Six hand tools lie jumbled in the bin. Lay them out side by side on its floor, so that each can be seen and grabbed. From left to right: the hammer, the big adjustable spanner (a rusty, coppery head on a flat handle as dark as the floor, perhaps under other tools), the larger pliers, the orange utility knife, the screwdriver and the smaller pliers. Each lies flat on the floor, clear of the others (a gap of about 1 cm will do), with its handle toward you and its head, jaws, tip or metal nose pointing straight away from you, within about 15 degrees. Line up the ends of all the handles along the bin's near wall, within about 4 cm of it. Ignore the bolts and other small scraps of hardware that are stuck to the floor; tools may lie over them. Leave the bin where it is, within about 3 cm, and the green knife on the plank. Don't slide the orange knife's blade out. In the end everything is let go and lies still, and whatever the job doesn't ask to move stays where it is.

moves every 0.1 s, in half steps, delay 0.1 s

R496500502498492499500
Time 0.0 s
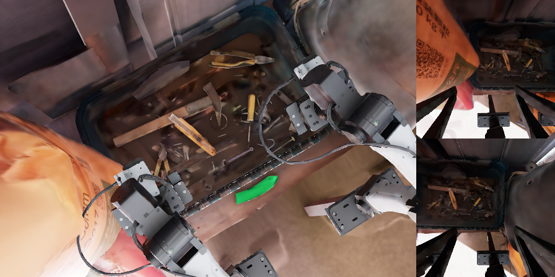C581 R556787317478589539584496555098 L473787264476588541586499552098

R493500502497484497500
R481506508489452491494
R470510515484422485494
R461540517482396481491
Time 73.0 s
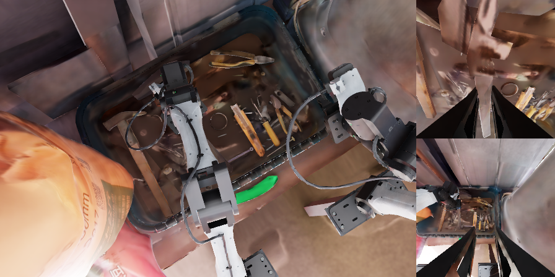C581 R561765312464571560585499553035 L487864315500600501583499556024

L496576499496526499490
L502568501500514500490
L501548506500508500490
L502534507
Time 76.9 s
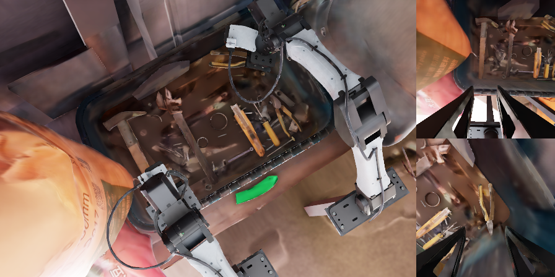C581 R528853360469595507509495599069 L480819263478592532585502553040

R495570503502488501500 L499498507507502501500
R498542496499492502500 L499498507507502501500
R499528494497494500500 L501498506507502501500
R501522493494496501500 L501498506506502499500
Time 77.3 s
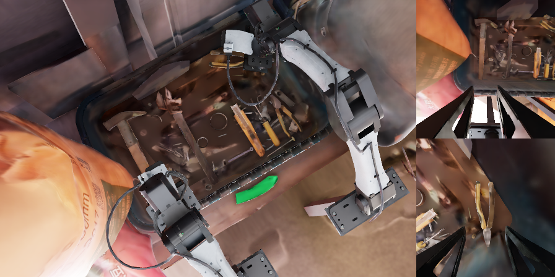C581 R527859362467594509506492600069 L480819264478592534585501553040

R504524488491496498500 L499496504
R506524487491498498500
R506526487491498498500
R506520487491498498500
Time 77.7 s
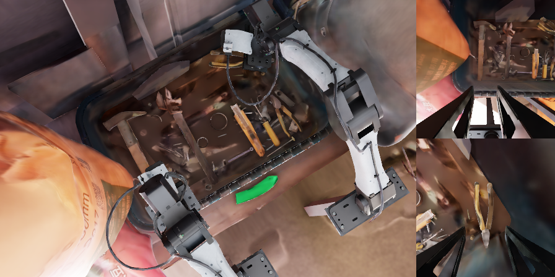C581 R527860362468594509505492600069 L480819264478591535585500552040

R504514488493498499500
R503508490
R503504493
R505502494
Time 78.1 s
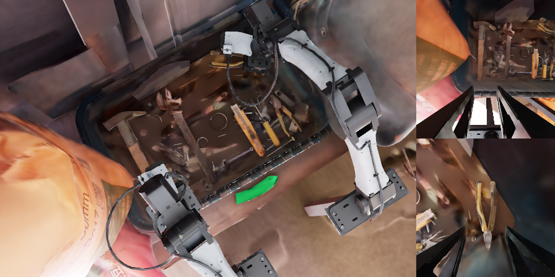C581 R527861361467594507504494600069 L480819264479591536585500552040

R504502495
R503502497
hold
hold
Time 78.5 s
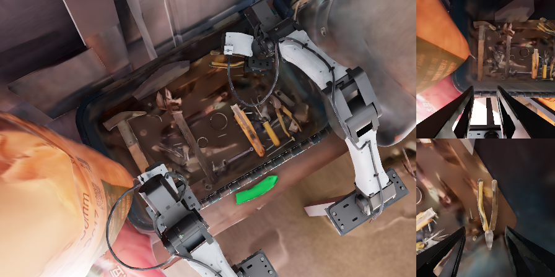C581 R528862360468594506504496600069 L480819264478591536585500552040

hold
R499498504
R498498509
R496514517500496500500
R494528526
R493546528
R492556522
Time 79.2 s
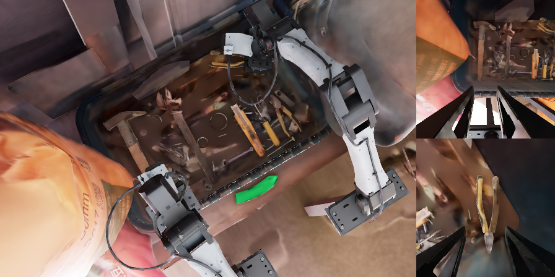C581 R528868361469595502503498600069 L480819264478591536585500552040

R489546520507498503500
R489536517509498505500
R490522512507498503500
R490512512507498503500
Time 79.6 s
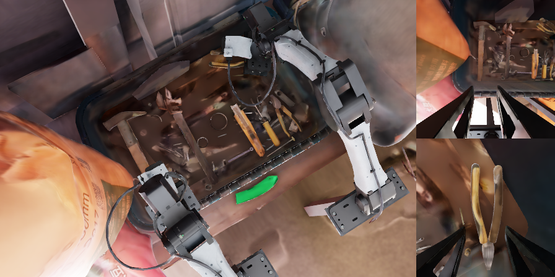C581 R528875362469595503502498600069 L480819265478591536585500552040

R490504512506498502500
R491502511
R494502508
R492500509
